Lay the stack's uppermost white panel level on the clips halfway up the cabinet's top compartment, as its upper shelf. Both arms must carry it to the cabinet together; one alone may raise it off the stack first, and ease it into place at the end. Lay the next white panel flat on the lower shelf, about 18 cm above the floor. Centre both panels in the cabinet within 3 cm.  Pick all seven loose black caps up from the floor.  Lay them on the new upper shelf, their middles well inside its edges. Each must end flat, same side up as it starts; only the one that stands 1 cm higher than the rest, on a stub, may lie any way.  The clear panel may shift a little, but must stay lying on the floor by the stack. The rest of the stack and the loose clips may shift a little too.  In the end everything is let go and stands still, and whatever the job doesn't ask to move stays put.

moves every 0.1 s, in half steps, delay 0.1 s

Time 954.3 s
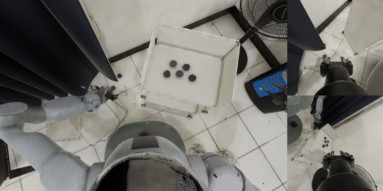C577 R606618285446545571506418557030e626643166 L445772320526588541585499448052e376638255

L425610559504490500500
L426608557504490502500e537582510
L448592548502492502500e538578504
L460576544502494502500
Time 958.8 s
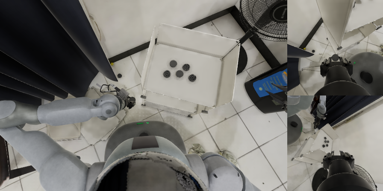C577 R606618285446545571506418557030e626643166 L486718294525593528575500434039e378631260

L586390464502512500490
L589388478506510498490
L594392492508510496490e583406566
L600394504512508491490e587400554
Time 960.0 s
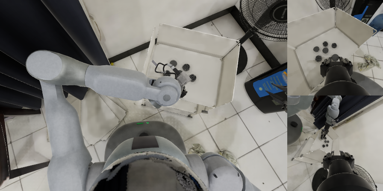C577 R606618285446545571506418557030e626643166 L550680305539586532563501422039e431605294

L531544523
L511538512e518492501
L504520502500500500515e512478497
L496506504502500502515
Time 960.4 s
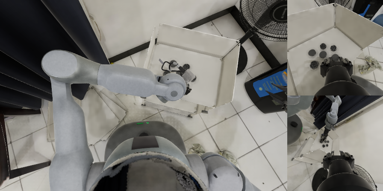C577 R606618285446545571506418557030e626643166 L557688309541586531562499421040e437609296

L498502502502500502512
hold
hold
hold
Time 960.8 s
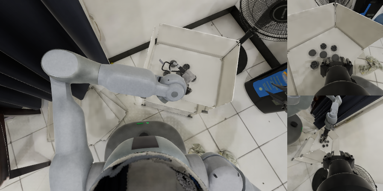C577 R606618285446545571506418557030e626643166 L556688309540586532562500421053e437607296

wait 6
L494482496
L488464493
L457452474
L428454457498502500500e427452471
L403472440e406458462
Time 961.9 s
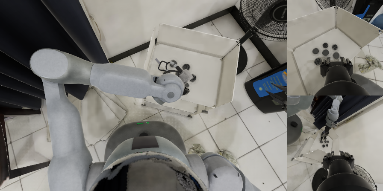C577 R606618285446545571506418557030e626643166 L550681306539586532562501422053e430603293

L389490431
L379514425496502504500
L381522427494502504500
L383546441494498506500
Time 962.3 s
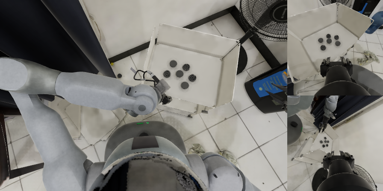C577 R606618285446545571506418557030e626643166 L527680294539587531562500422053e410599284

L388564451492494508500
L400590468490490510500e436534459
L413604490490488508500e451540468
L416612504490486506500
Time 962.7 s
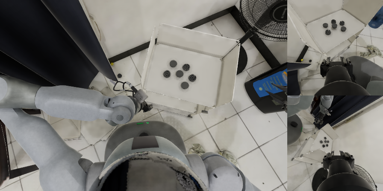C577 R606618285446545571506418557030e626643166 L505694288532590529566501425053e393605274

L417610518494486502500
L421610530498484498500
L420610536500482498500
L424610541504480496500e462548452
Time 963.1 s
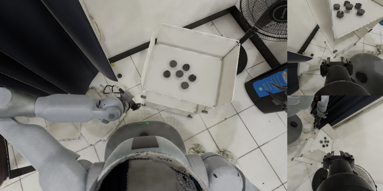C577 R606618285446545571506418557030e626643166 L489716294529590532573501432053e382618265

L426610549506478494500
L428612551508476492500
L430612557512474491500
L430616555514472491500e493572476
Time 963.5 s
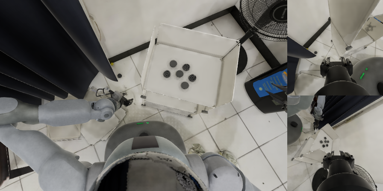C577 R606618285446545571506418557030e626643166 L476738305529585543583500444053e376628258

L432616557516470491500e501580480
L433614561518470493500
L439612565520470493500
L439614567522470495500
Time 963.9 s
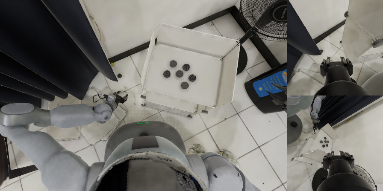C577 R606618285446545571506418557030e626643166 L464760318524576560593499463053e378644256

L437614567522470497500e540604492
L437612571522470497500e547610484
L435610575520470497500
L443600575518476501500
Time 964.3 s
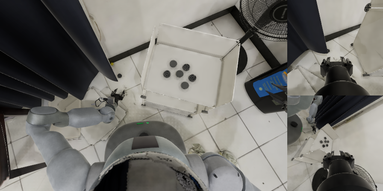C577 R606618285446545571506418557030e626643166 L453783332514565575599499483053e388664256

L445590575518478503500
L455574564512482501500e565580477
L462560556508486502500e557566473
L468538545506490502500
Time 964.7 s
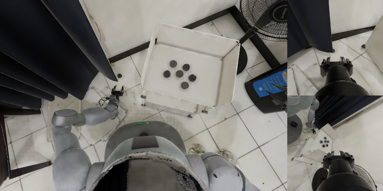C577 R606618285446545571506418557030e626643166 L447800345504556583600499496053e402681255

L480524535502496502500
L485512519
L490504504
L496502498
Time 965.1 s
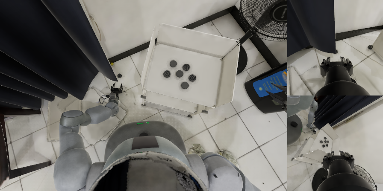C577 R606618285446545571506418557030e626643166 L444804351501554584600500498053e408686254

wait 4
L499504516
L499504532
L499502558
L496500578
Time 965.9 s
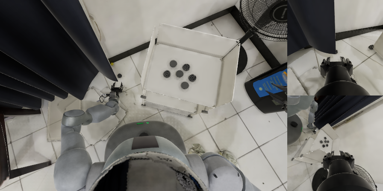C577 R606618285446545571506418557030e626643166 L445805355502555583600500498053e411687255

L491506576e563524511
L487516567e574530507
L484524541
L483520527
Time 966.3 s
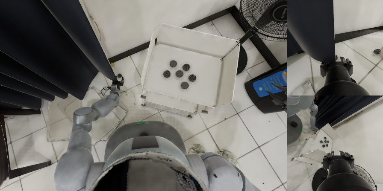C577 R606618285446545571506418557030e626643166 L446807369503555584600499497053e423691258

L483512513500496504475
L486506503500498504475
L494502500500500500483
L498502500500500500493
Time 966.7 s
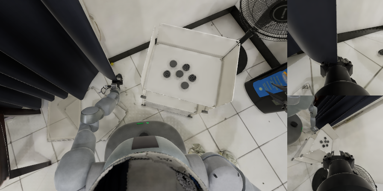C577 R606618285446545571506418557030e626643166 L444809371501555584600500499036e430693259

L498502498500498500493
L498502498500498500493
hold
hold
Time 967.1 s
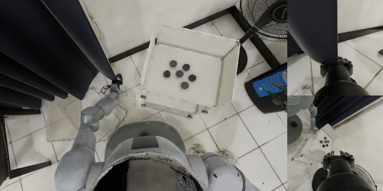C577 R606618285446545571506418557030e626643166 L444809371501554584600500499036e429692258

L499488484
L501476468
L509470434
L522472407
L527470381498506496490
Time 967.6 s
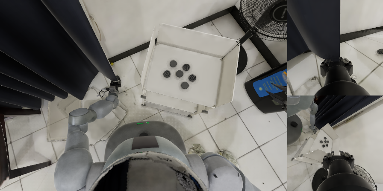C577 R606618285446545571506418557030e626643166 L441804362498554584600502501036e415688255

L526464371498506496490e405478432
L543432390490516496490e397454441
L558406411480522497490
L567376439482528497490
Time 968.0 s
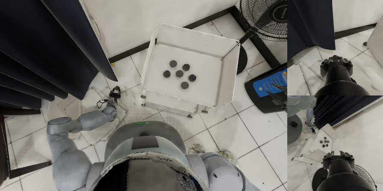C577 R606618285446545571506418557030e626643166 L444795338504560580600502494036e394680244

L577380432480532497490
L571386429478530501490e437426469
L569384433478530503490e449436468
L571378439480530503490
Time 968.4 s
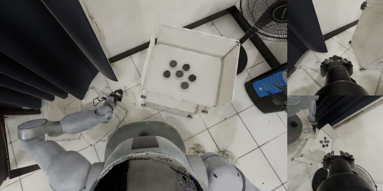C577 R606618285446545571506418557030e626643166 L455773323518573566596502472036e379663241

L567378441480530505490
L569380441480530505490
L567380441482530507490e486466499
L568380443486528507490e496478510
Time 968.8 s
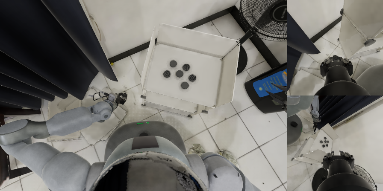C577 R606618285446545571506418557030e626643166 L468751310525584547588500452036e373651240

L570382445488526507490
L570384447490524508490
L576384449492524506490
L576388451494522504490e537418604
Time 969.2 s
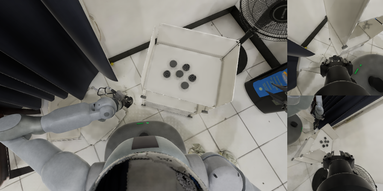C577 R606618285446545571506418557030e626643166 L481727297527590533579499438036e375645248

L574392457498518506490e549432600
L578394464502518502490
L583390470504518498490
L582388488508514494490e559414571
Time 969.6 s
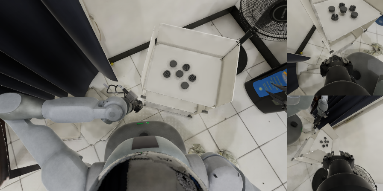C577 R606618285446545571506418557030e626643166 L497705287529592526570499428036e384631268

L584386498512514491490e557402558
L587402526519510483490
L596416552525504475490
L589450566527496471490e531508525
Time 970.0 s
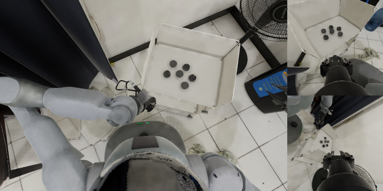C577 R606618285446545571506418557030e626643166 L515684290540586533564500423036e395619279

L586474578529492467490e527530521
L569504571525490471490
L563518567523490475490
L548538548515492481490
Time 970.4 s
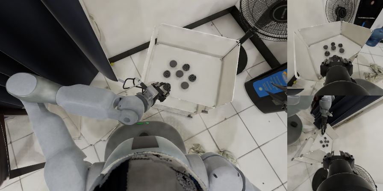C577 R606618285446545571506418557030e626643166 L533678306556564553568501427036e401626283

L534550539511494485490
L519548521506496494490
L504544508502498498490
L502520504502500498518e500524494
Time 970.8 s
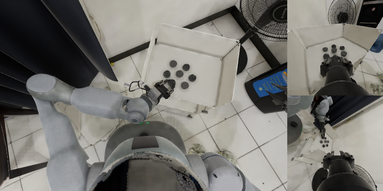C577 R606618285446545571506418557030e626643166 L539686312559555559571500429036e406636285

L498512500498500502518e498516494
L500498504500500500513
L500498504
hold
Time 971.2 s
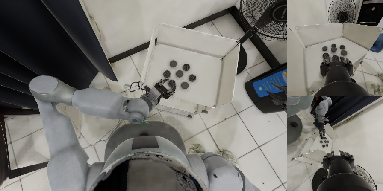C577 R606618285446545571506418557030e626643166 L540688312559555559571500429052e406639284

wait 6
L498486500
L500472500
L502448500
L502436498
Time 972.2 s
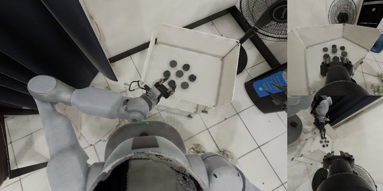C577 R606618285446545571506418557030e626643166 L539685313559555559571500430052e405637284

L504434498
L502442498e502492502
L502458498e502498502
L504470498
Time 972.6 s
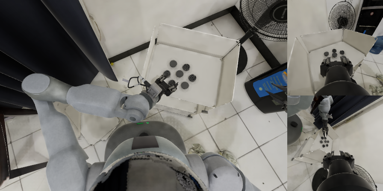C577 R606618285446545571506418557030e626643166 L539673313559555559571500430052e405633285

L502484498
L502492498
hold
hold
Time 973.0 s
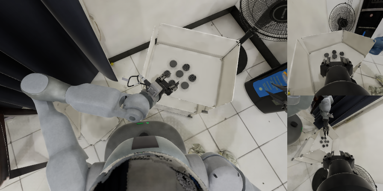C577 R606618285446545571506418557030e626643166 L539671313559555559571500430052e405633285

hold
hold
hold
hold
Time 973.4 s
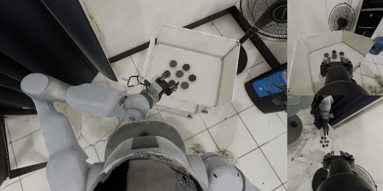C577 R606618285446545571506418557030e626643166 L539671313559555559571500429052e405633285

hold
hold
hold
hold
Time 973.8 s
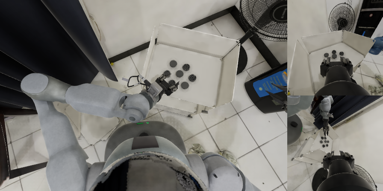C577 R606618285446545571506418557030e626643166 L539670313559555559571500429052e405633285

hold
hold
hold
hold
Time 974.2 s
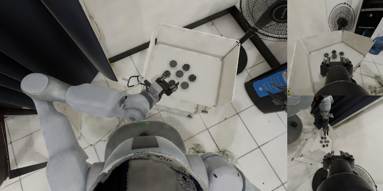C577 R606618285446545571506418557030e626643166 L539670313559555559571500429052e405633285

done
